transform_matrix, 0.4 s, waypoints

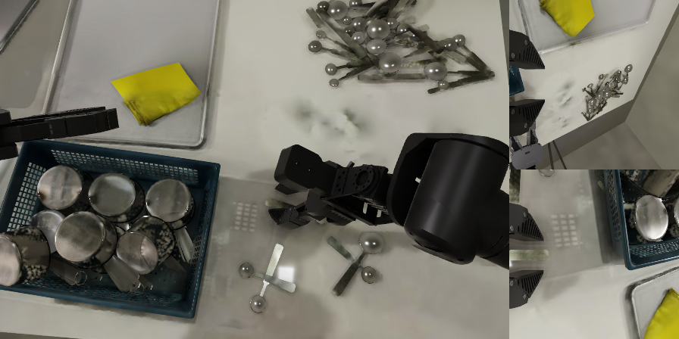R 359 8 27, 11 49 -86, 98 -21 0, 37. L 412 273 207, 45 -75 -48, -35 -65 68, 39. Camera 154 39 782, 33 3 -95, 8 -100 0
right matrix: 0.182 0.977 0.109 0.359 0.845 -0.212 0.490 0.008 0.502 0.002 -0.865 0.027; gripper: 0.037
left matrix: 0.820 -0.354 0.450 0.412 0.134 -0.645 -0.752 0.273 0.556 0.677 -0.481 0.207; gripper: 0.039

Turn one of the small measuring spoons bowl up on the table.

right matrix: 0.182 0.977 0.107 0.359 0.845 -0.211 0.491 0.009 0.502 0.001 -0.865 0.015
left matrix: 0.820 -0.354 0.450 0.412 0.134 -0.645 -0.752 0.273 0.557 0.677 -0.482 0.207; gripper: 0.038
